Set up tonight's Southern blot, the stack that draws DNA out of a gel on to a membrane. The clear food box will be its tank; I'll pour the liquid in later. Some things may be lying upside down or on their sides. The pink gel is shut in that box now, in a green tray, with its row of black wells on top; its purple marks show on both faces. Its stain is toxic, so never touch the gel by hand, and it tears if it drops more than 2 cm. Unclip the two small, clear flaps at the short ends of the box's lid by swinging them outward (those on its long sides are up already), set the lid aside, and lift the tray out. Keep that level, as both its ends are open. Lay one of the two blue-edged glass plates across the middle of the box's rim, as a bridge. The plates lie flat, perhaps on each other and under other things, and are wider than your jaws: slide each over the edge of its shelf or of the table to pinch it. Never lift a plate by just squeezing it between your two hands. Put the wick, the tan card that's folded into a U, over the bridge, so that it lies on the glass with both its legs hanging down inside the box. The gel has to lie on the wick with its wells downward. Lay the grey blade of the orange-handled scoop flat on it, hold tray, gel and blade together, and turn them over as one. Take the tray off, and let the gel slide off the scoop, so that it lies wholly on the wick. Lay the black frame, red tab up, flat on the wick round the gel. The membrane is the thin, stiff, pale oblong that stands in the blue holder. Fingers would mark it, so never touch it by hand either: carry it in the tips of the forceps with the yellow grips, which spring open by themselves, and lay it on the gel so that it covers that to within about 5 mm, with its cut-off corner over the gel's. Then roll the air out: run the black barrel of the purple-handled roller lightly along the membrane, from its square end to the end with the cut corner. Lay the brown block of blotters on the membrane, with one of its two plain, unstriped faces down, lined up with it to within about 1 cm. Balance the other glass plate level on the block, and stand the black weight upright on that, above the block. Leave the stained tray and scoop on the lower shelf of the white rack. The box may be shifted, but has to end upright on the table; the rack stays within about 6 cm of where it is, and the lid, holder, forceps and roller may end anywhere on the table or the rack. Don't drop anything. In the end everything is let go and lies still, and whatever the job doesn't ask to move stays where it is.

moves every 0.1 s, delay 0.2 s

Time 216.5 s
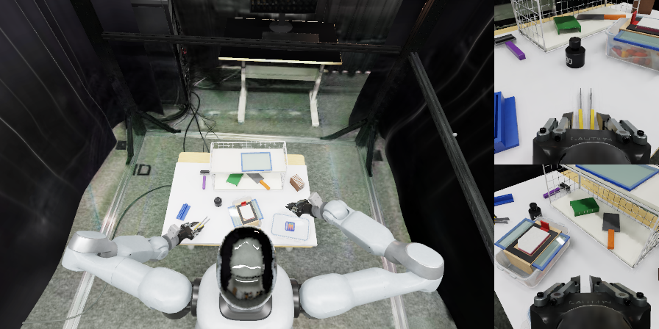C556 R552814403447572545565500576015e638720302 L445850392552560561576501435037e369727317

L487482505502510509500
L488481520504512511500
L488483521504513512500
L487485523505514513500
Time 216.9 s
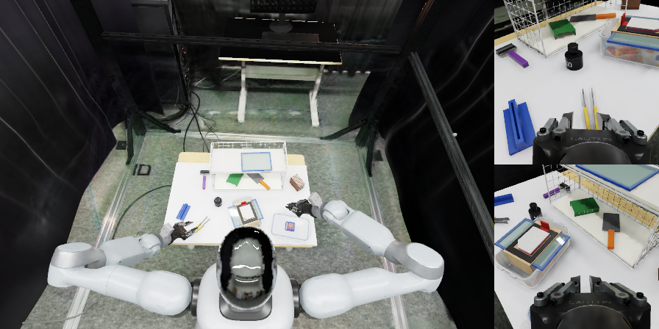C556 R552814403447572545565500576015e638720302 L438842390552563557568509428037e365722304

L487486524505513513500e500498500
L489489522504513513500e501499504
L491490522505513513500
L494493521505514513500
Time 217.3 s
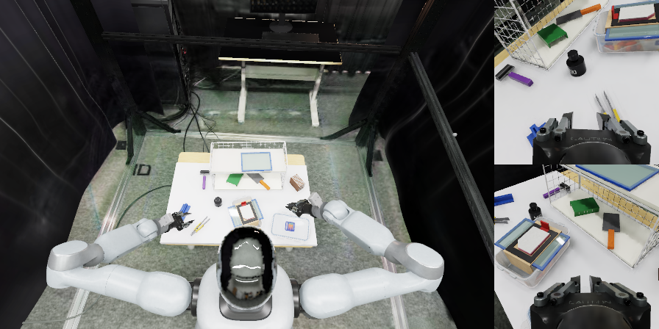C556 R552814403447572545565500576015e638720302 L434837398551569551549525416037e365720304

L496495520504514513500
L498498520504514513500
L499500520504514513500
L500502519504514513500
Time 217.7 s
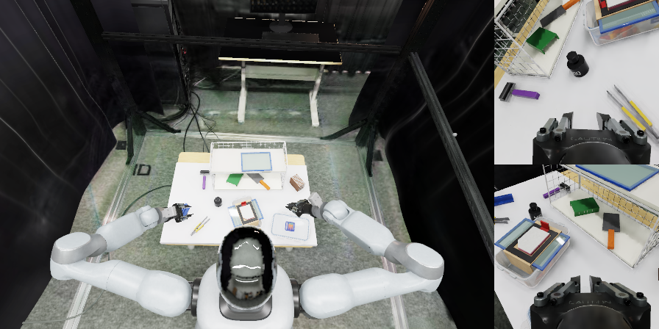C556 R552814403447572545565500576015e638720302 L433834406548575546525538411037e367718310

L500502518504513513500e507499521
L501503516504513513500e508500520
L502503517504513513500
L502503518503514513500
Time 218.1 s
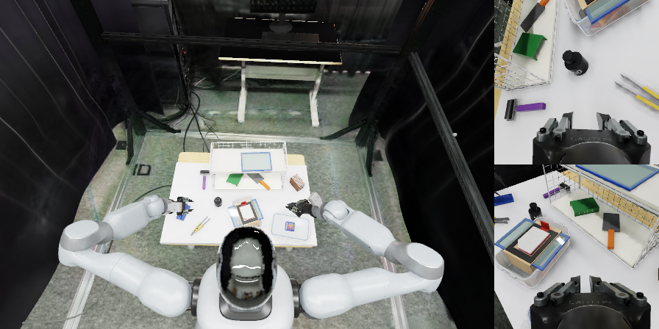C556 R552814403447572545565500576015e638720302 L434835413542581542498547412037e371716320

L500502518504514513500
L499503517504514514500
L500504516503514514500
L501503518504514513500e512499520
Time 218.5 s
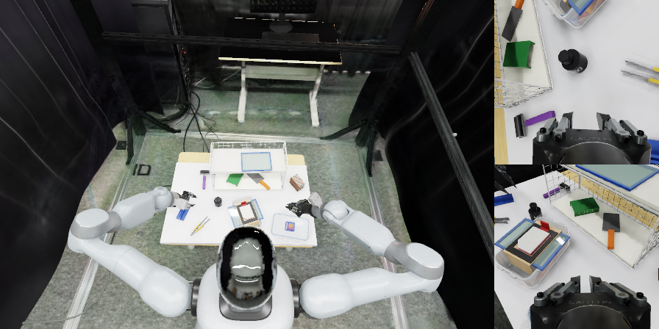C556 R552814403447572545565500576015e638720302 L436836420535585539471550418037e376714329

L499503517504513513500e512500518
L500503516503513513500
L502502518504514513500
L500503518504514513500
